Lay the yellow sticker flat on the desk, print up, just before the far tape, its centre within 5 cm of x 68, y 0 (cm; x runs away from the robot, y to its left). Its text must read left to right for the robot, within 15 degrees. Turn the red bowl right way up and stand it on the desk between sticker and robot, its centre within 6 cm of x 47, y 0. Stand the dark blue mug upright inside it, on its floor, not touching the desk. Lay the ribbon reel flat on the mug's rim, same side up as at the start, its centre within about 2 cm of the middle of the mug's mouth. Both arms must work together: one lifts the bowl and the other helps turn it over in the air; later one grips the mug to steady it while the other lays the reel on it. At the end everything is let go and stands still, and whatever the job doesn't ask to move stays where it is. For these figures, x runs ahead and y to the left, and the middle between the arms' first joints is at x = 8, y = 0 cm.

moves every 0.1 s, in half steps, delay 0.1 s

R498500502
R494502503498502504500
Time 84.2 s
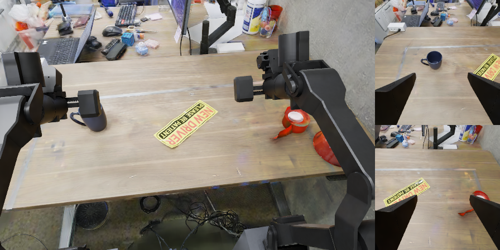C550 R548613380491567574599499512087 L421612359487563576599502515086

R491504507495504507500
R486506512493506511500
R478510516490508517500
R474512517488512519500
R469514521485514520500
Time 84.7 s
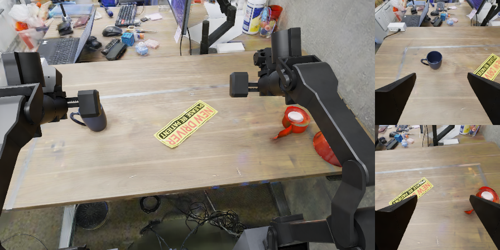C550 R545615382489571570599508507087 L421612359487563576599502515086

R467518522483516522500
R461524526481518526500
R457526525479520526500
R451530524477522525500
R447532524477524525500
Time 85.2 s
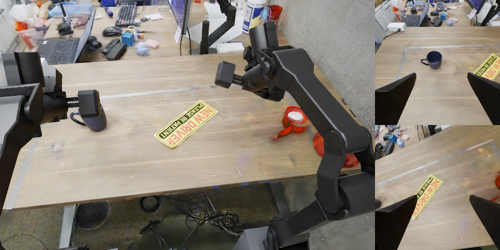C550 R536621388486579560595527487087 L421612359487563576599502515086

R443538523475526525500
R441540523473528525500
R437544521473530525500
R436548517471532523500
R436552513471534521500
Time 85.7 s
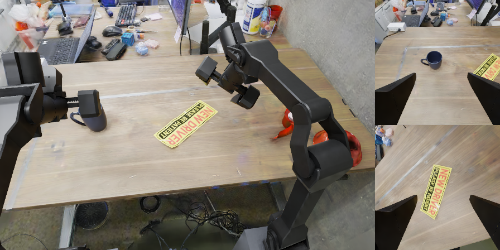C550 R522632393482587546581539457087 L421612359487563576599502515086

R434554510470536517500
R435556506472536515500
R437558505472536513500
R438560499473536511500
R440560495473538509500
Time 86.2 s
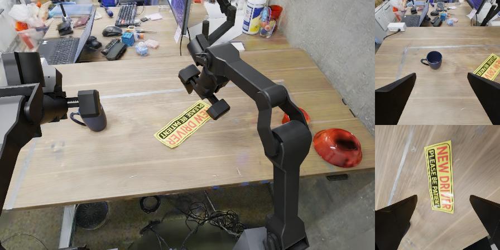C550 R507647394484594529558533426087 L421612359487563576599502515086

R441558491475536505500
R443558489477534503500
R447558488480532502500
R452556484482532502500
R457554485482530500500
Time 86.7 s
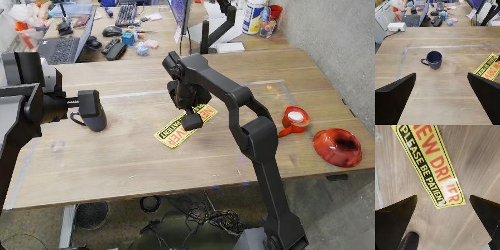C550 R493662391489598515531518407087 L421612359487563576599502515086

R462548483484528498500
R466544484486526496500
R472538485488522497500
R476532485492518497500
R483526490494514499500
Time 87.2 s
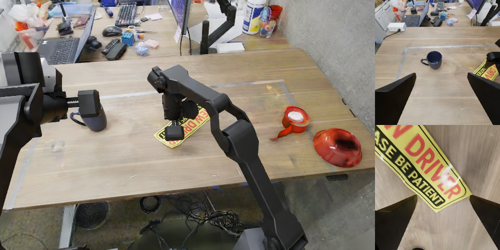C550 R485673386494600505510506401087 L421612359487563576599502515086

R487518492496510500500
R491510495498506500500
R496504498
hold
hold
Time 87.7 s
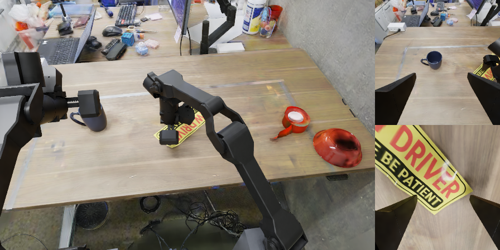C550 R483676385495600504504504400087 L421612359487563576599502515086

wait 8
R500504502500500500482
R500508502500500500482
R500510502500502500495
R498510500498502500507
R500510500
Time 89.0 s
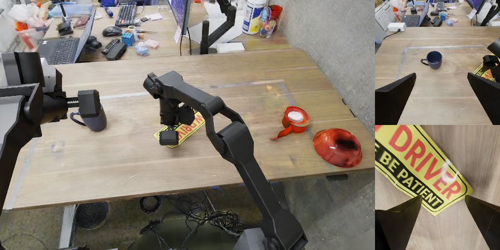C550 R483678385495600504503504400069 L421612359487563576599502515086

R498510502
R500510502
R500510502500500502500
R502512502
R500510500
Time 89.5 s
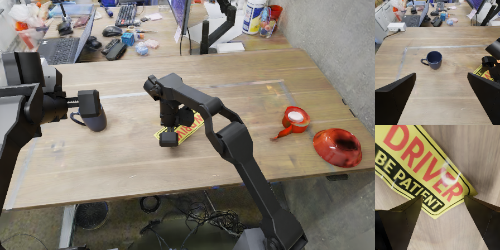C550 R483680385495600503502503400068 L421612359487563576599502515086

R500510500500502500500
R500510500
R502510502
R500500500
R500500500
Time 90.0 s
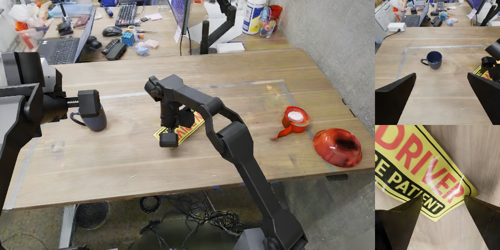C550 R483681385494600503502503400068 L421612359487563576599502515086

hold
hold
hold
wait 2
R500502502
hold
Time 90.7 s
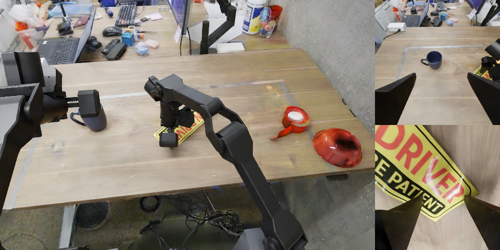C550 R483681385494600503502503400068 L421612359487563576599502515086

hold
hold
R502508500
R500508500
R508508503500488500500
R515506506502476498500
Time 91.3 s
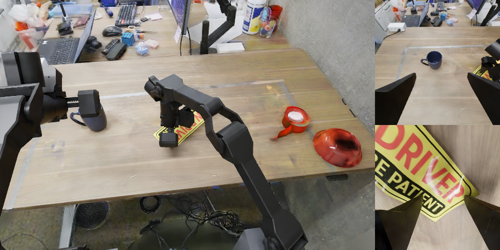C550 R483681386494600504502504400068 L421612359487563576599502515086

R515508506500476498500
R517508506500474496500
R521508509501472494500
R517508506500476496500
R517508506501476494500
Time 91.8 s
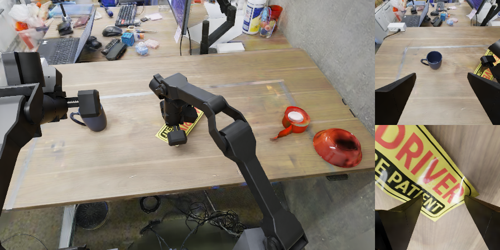C550 R486681388493600503525505403068 L421612359487563576599502515086

R519508508501472494500
R517506506501476494500
R519508506501476494500
R519508506501472494500
R517508506501476494500
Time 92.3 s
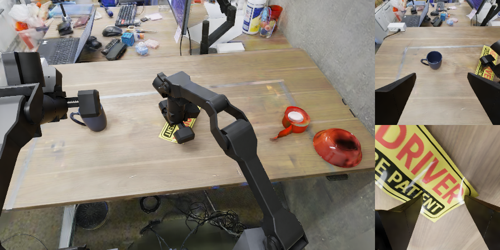C550 R489681390494600503545505411068 L421612359487563576599502515086

R518506504501476494500
R519506506503472494500
R517508506500476496500
R517508506500478496500
R517508506501476494500
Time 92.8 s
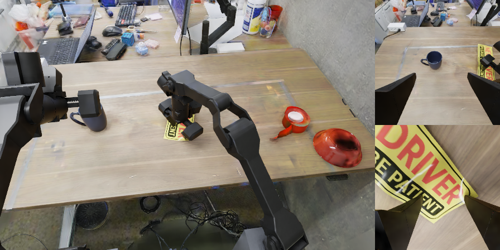C550 R492681392496600503564505423068 L421612359487563576599502515086

R517510506501476494500
R515508506502478496500
R516508504500480496500
R516508504500480496500
R512508503500482496500
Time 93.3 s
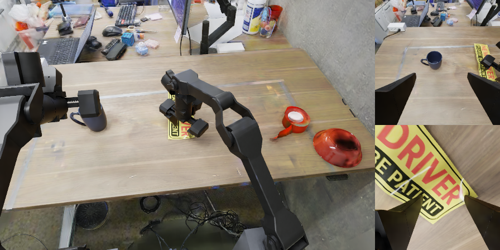C550 R495681394497600505578505437068 L421612359487563576599502515086

R510510501500484496500
R512510503500486496500
R512510503498486498500
R514508502498484498500
R512508501500484498500
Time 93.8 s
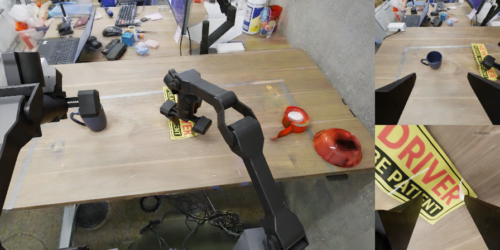C550 R497681395497600505586505448068 L421612359487563576599502515086

R510510499498490496500
R510510501498492496500
R510508503500488498500
R512508501498486498500
R514510502498486498500
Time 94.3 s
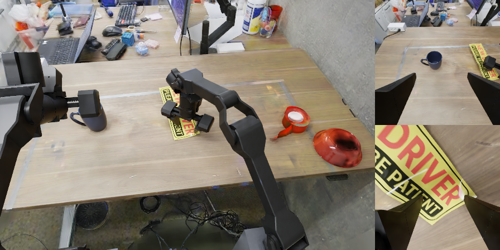C550 R499681396497600506591505458068 L421612359487563576599502515086

R512508503500486498500
R510508499498490498500
R506508499
R504510498
R504508498
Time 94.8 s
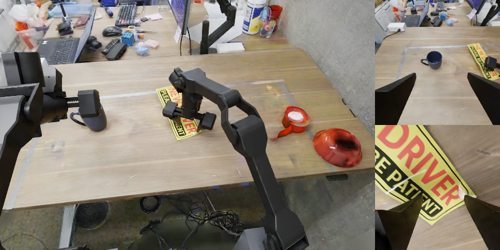C550 R500681397497600506594505466068 L421612359487563576599502515086

R502506498
R500500500500500500500
hold
R500500500
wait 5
R500490498
R502478498
R498478500502508498500
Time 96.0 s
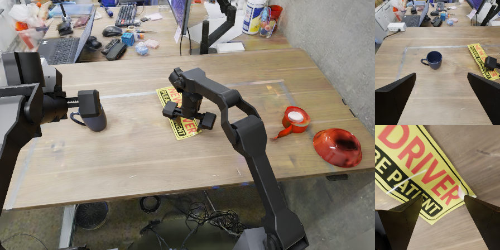C550 R500680397497600505594504466068 L421612359487563576599502515086

R496480503506516497500
R493488505511522495500
R491490505511522495500
R494494503509518495500
R493494505508518497500
